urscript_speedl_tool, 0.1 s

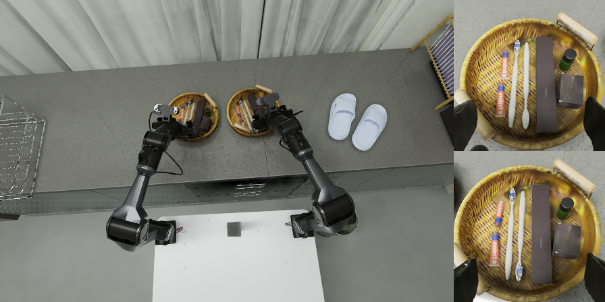R 118 845 448, -24 73 64, 94 1 34, 80. L -210 841 418, 12 72 68, 98 0 -17, 79. Camera 1017, -3 94 33, 100 3 0

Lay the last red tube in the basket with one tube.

halt
